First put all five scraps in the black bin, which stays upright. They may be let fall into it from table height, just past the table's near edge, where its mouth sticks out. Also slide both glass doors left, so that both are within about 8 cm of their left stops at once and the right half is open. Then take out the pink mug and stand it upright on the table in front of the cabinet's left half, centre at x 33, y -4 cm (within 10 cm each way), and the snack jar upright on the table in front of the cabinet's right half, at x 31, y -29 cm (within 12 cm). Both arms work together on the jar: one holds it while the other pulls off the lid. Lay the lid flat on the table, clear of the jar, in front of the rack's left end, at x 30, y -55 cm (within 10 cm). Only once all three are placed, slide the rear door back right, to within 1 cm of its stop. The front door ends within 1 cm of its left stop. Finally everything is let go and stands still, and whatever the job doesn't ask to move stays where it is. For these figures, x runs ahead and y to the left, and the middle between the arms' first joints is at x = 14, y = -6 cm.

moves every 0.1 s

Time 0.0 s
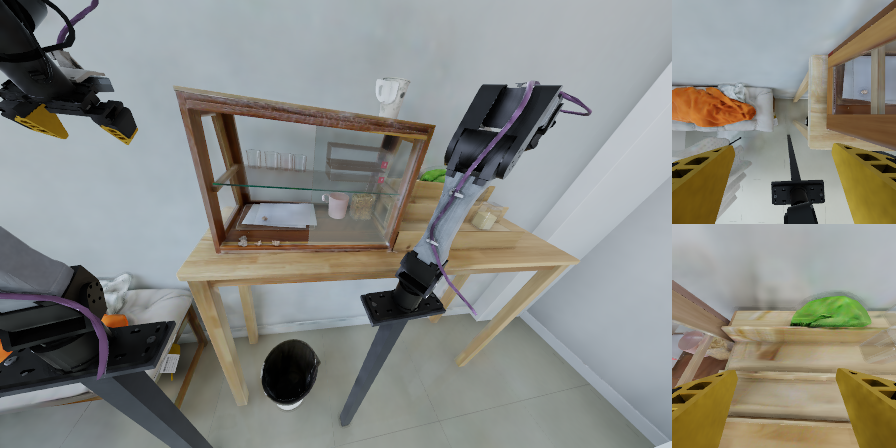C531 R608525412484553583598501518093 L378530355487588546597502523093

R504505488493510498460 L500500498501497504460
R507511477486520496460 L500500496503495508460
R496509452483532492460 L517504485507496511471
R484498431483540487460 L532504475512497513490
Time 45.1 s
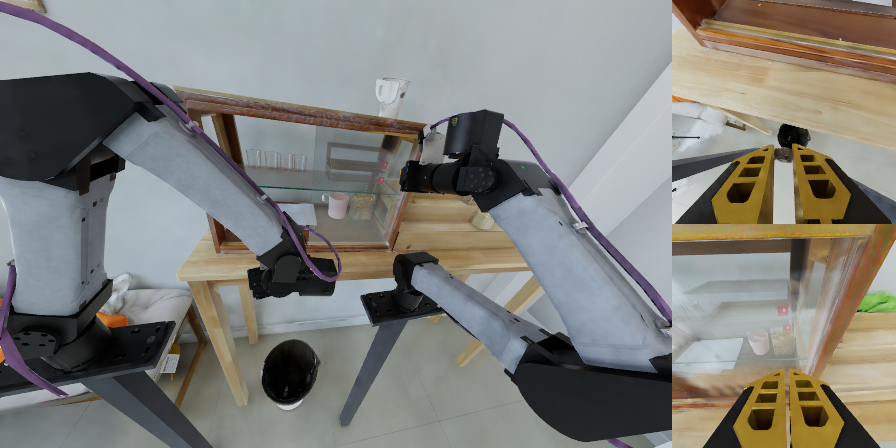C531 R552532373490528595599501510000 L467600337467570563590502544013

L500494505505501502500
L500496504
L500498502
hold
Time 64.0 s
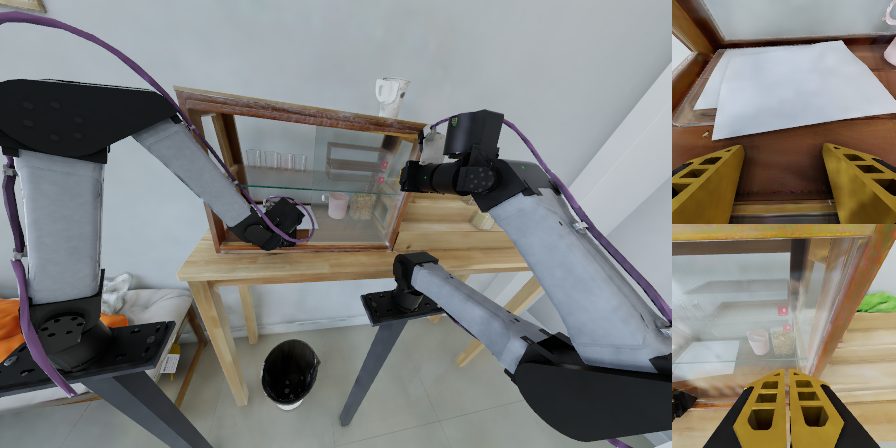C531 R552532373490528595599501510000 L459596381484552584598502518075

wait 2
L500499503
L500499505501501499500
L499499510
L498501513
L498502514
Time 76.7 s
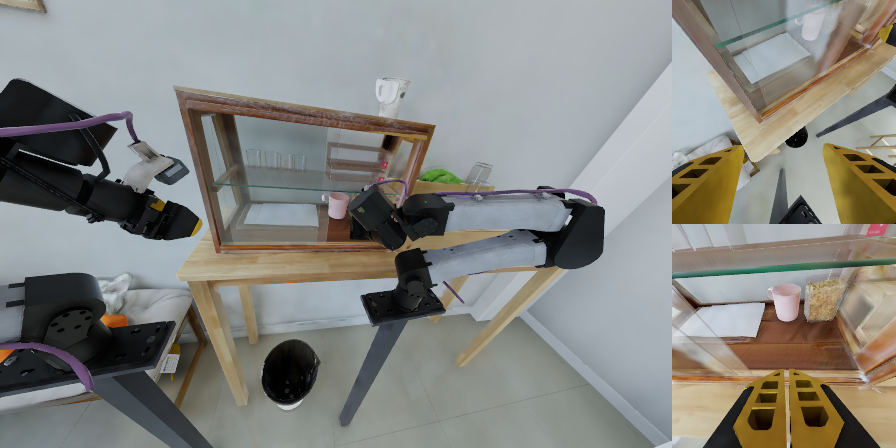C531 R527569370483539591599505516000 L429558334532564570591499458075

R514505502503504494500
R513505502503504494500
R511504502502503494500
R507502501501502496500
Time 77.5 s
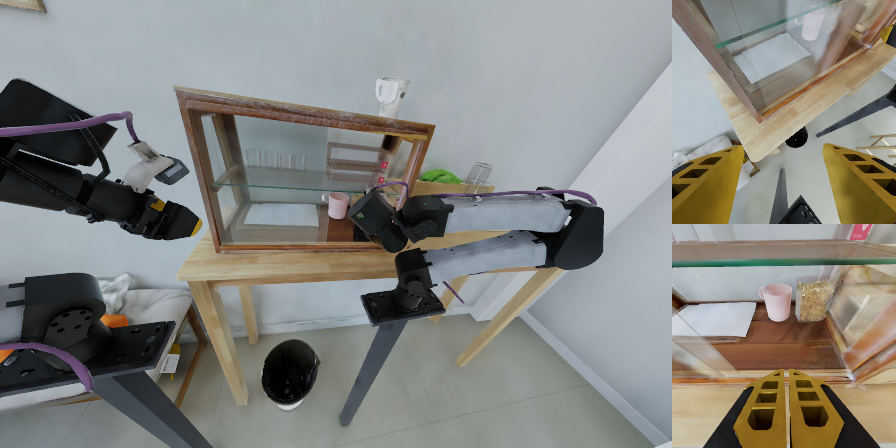C531 R530570370489537592599499512000 L429558334532564570591499458075

hold
R491494505503501506540
R483488510506503512540
R483493518508507510540
R486499525509511506540
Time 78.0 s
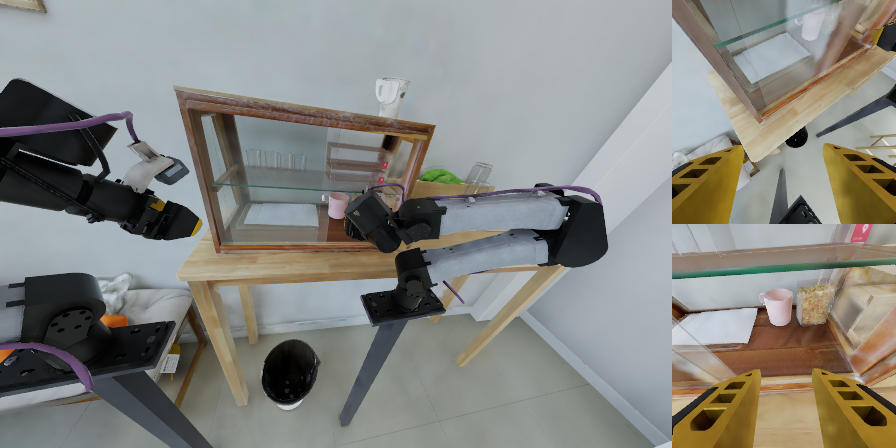C531 R528570373492533594600503507055 L429558334532564570591499458075

R491505529508513503540
R493506529508513503522
R494503529508512506505
R494502529508511508500
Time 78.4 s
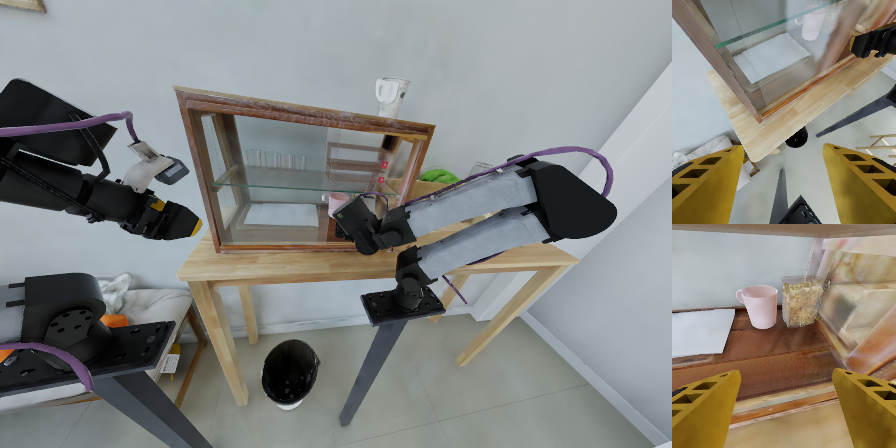C531 R529576380507530595600496494086 L429558334532564570591499458075

R494500529508509511500
R493499528509508512500
R491498527509505513500
R488495527509502515500
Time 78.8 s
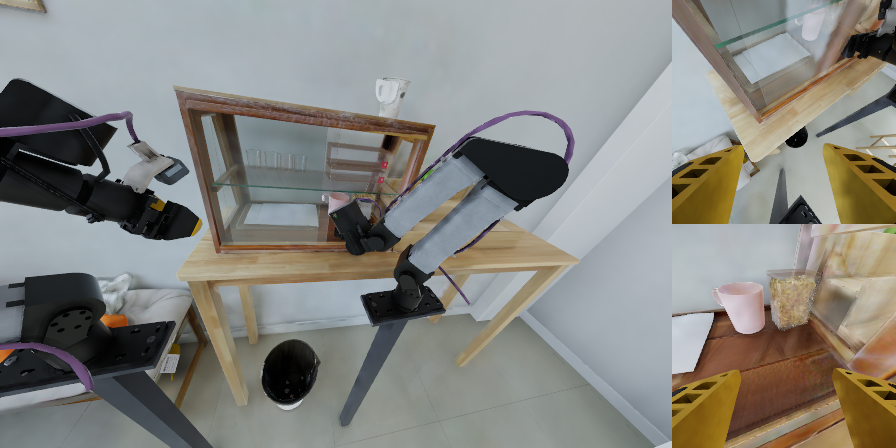C531 R531583388520527594598497480086 L429558334532564570591499458075

R486492527509497514500
R483490527509493512500
R476487529509486509500
R470484531509481507500
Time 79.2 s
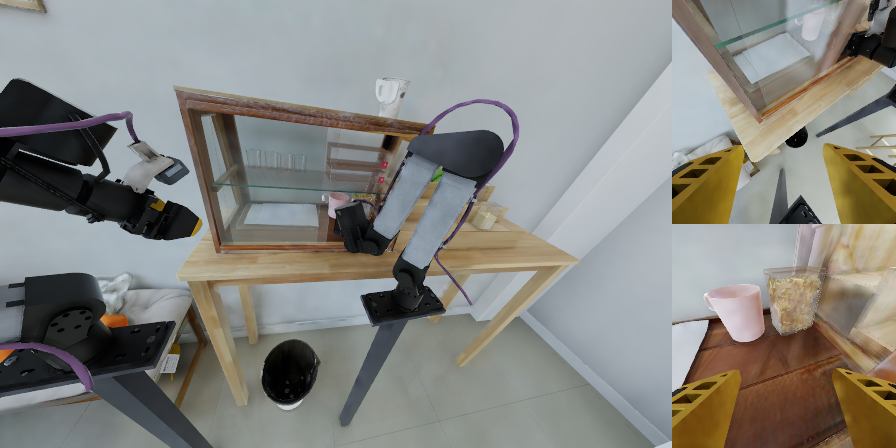C531 R530585395518525595598501481086 L429558334532564570591499458075

R462488536508477504500
R455493539507473502500
R453495542507475502500
R453490543508477504500
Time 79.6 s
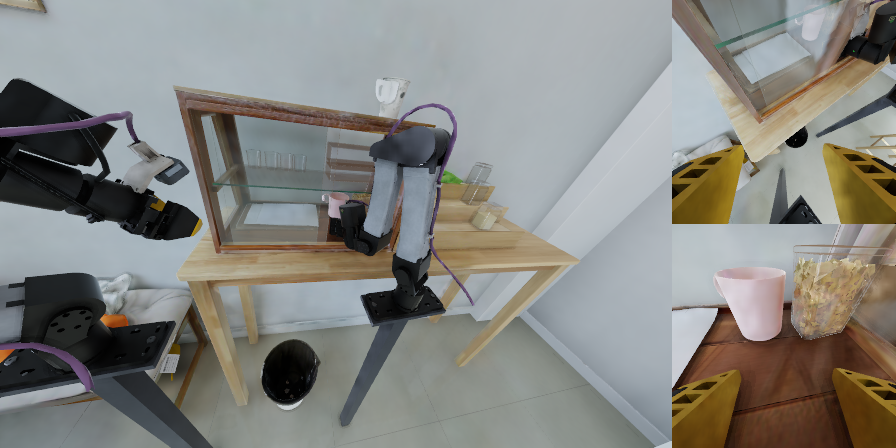C531 R525591404506528596600496494086 L429558334532564570591499458075

R462486534508482505500
R472487526508486505500
R479487516507490504500
R483486511507492504500
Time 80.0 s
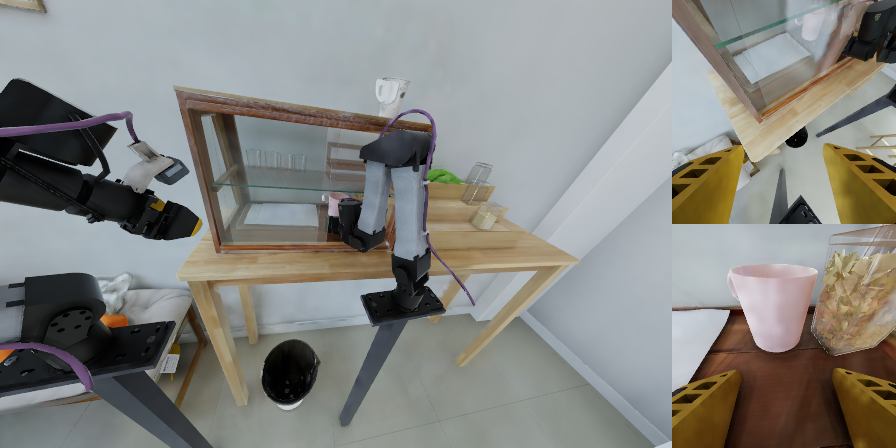C531 R520593411497527596600497504086 L429558334532564570591499458075

R485483509507493505500
R486482509507494505500
R487483509507494505500
R487483509507495505500
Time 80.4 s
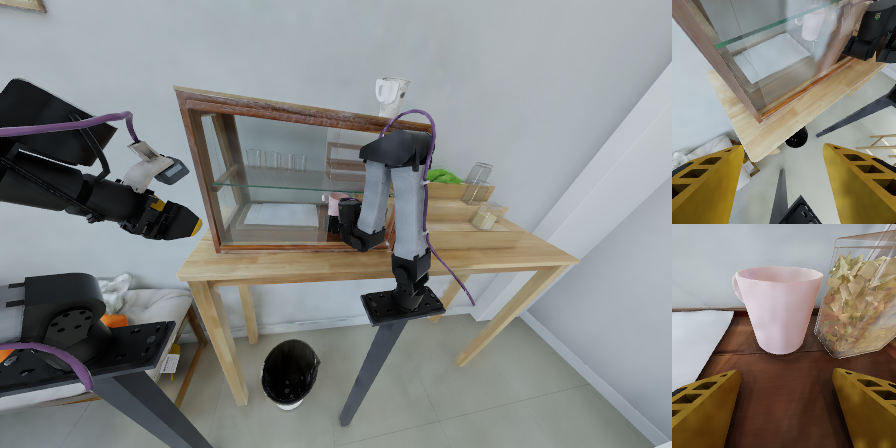C531 R519592412495527596600497506086 L429558334532564570591499458075

R490484508507496504500
R493488505505497503500
R497493502503498502500
R499496501
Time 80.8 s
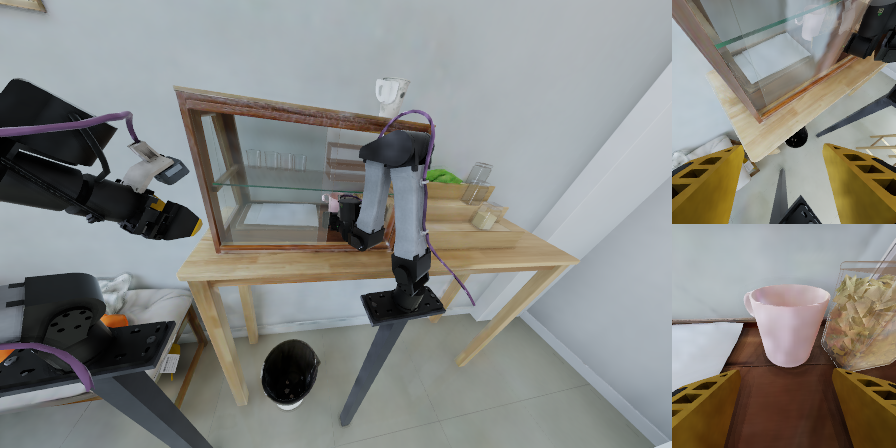C531 R516589414491522597600500510086 L429558334532564570591499458075

hold
hold
hold
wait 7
R502498505503503501500
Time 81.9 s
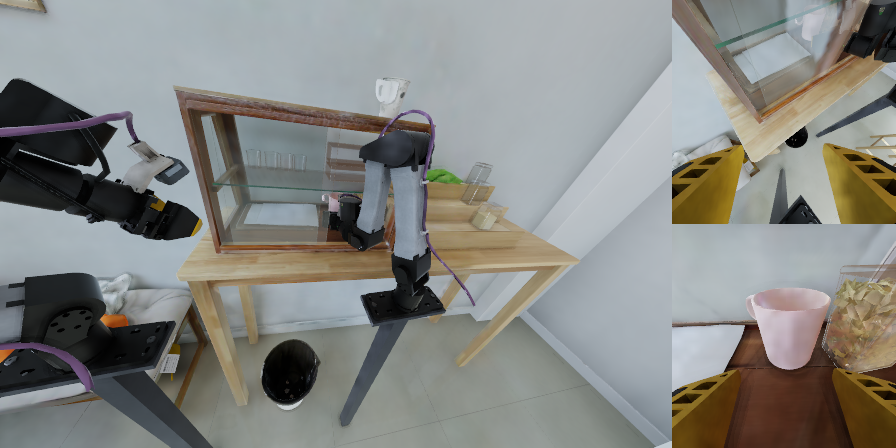C531 R516588414490521597599501510086 L429558334532564570591499458075

R503494511506506502500
R499497521506508501500
R496497529506509501500
R494500529505507501500
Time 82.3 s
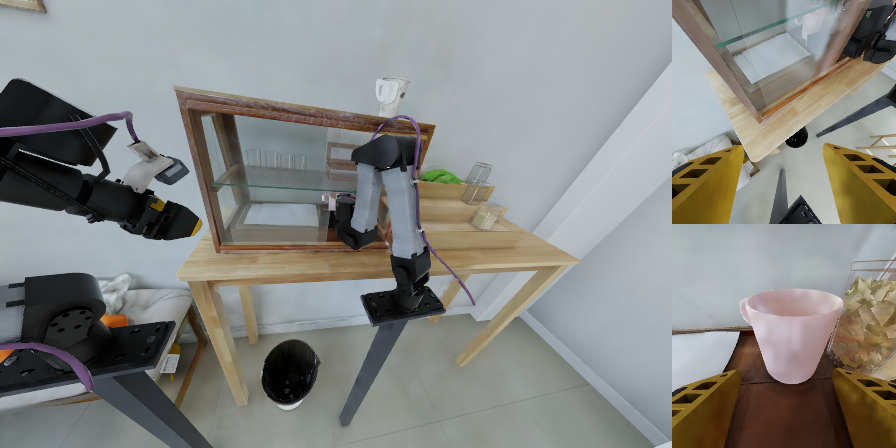C531 R515589419494518598600501506086 L429558334532564570591499458075

R495503525502505501500
R501501518502505500500
R504497516502505500500
R505499509501504499500
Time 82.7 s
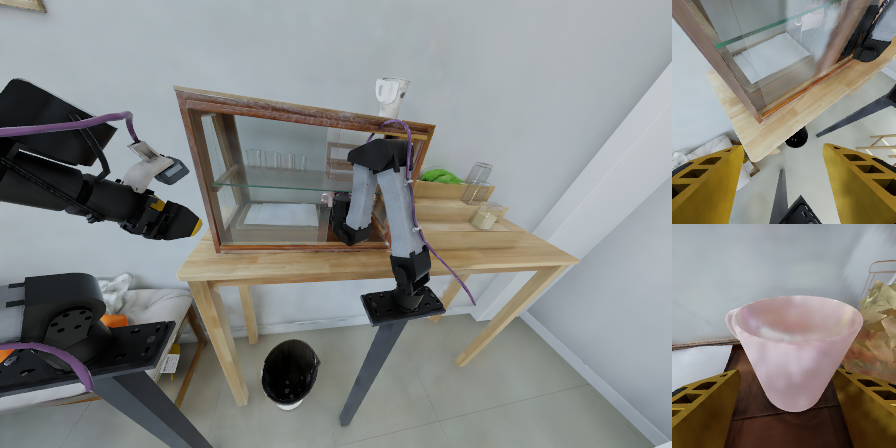C531 R513589426497514599600504502086 L429558334532564570591499458075

R504501505500503498500
R503504501499502498500
R502504501
R502503501
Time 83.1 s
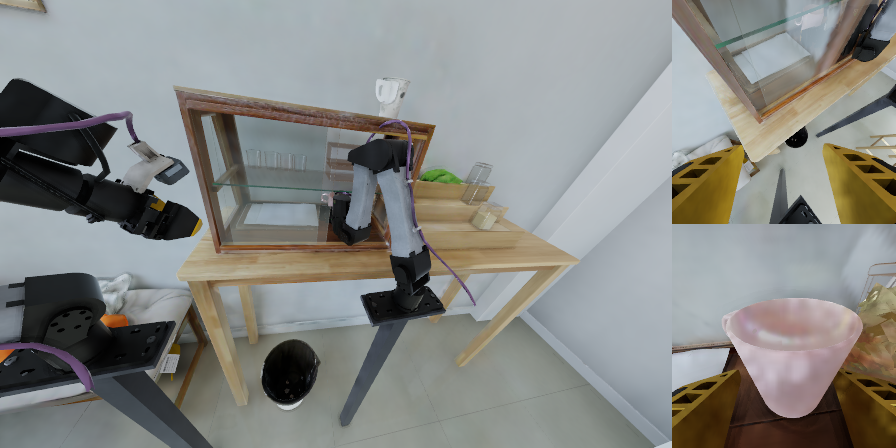C531 R514589427498514599600503502086 L429558334532564570591499458075

R502503501
R502502501
R502503500
R501503500
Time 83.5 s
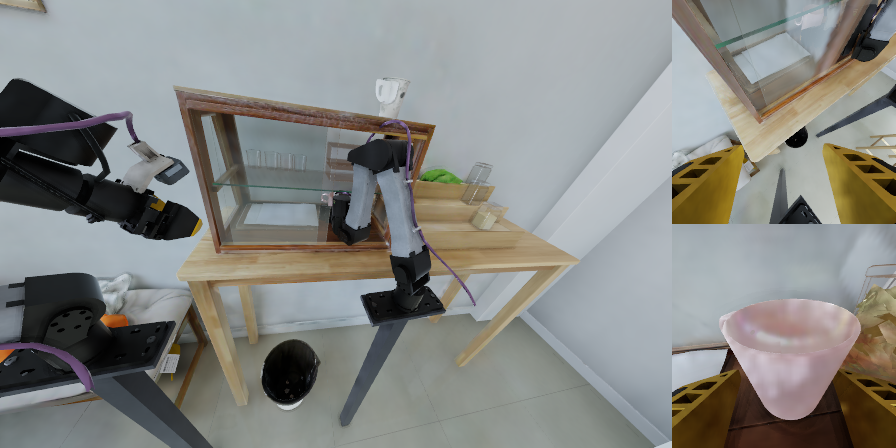C531 R514589427499513599600503500086 L429558334532564570591499458075

R501503500
R500502500
hold
hold
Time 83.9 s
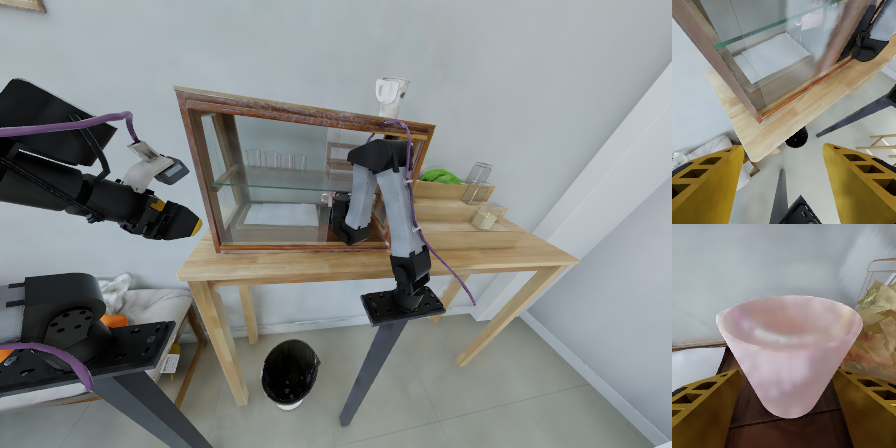C531 R514590427500514599600502500086 L429558334532564570591499458075

hold
hold
hold
R500499500500500500494
R500499500500500500494
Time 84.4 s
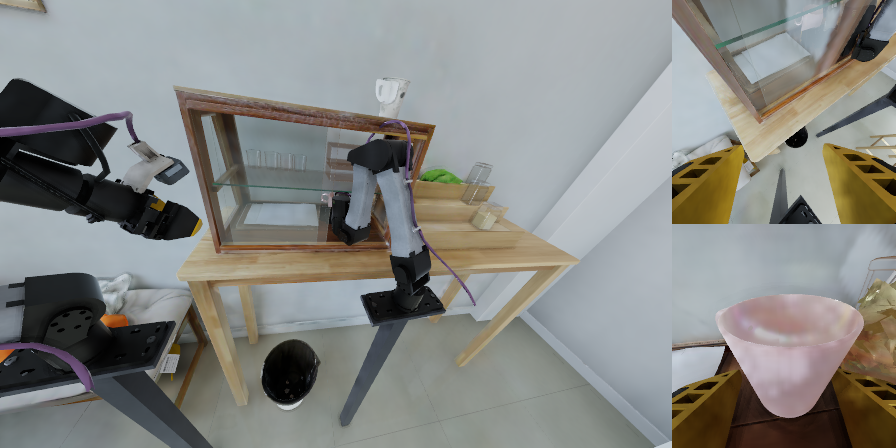C531 R514590427500515599600502500083 L429558334532564570591499458075

R500499500500500500488
R500498500501500500488
R500498500501500500488
R499498500501499500488
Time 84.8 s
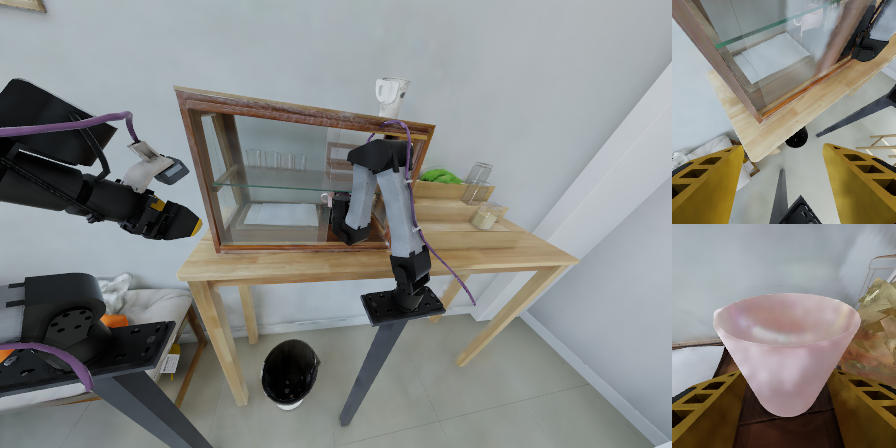C531 R514590427500515599600501500074 L429558334532564570591499458075

R499498500501500501494
R499498500501500501494
R499498500501500501494
R499498500501500501504
R504494494501502501500
R508490489501504502500
